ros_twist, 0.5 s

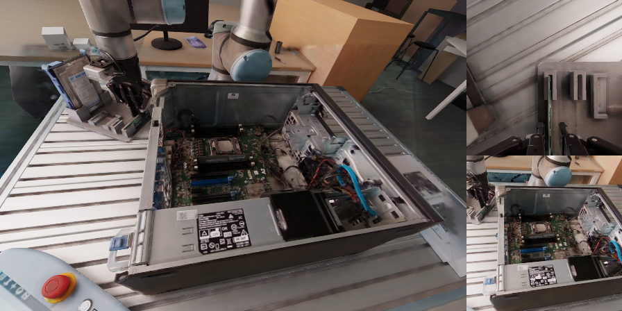R 192 -302 41, 2 1 -100, -47 -88 -1, 18. Camera 693 -158 410, -63 23 -75, 20 97 13

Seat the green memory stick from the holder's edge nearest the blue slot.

twist: {linear: {x: 0.001, y: -0.001, z: -0.010}, angular: {x: 0.00, y: 0.00, z: 0.00}}
gripper: {position: 0.018}
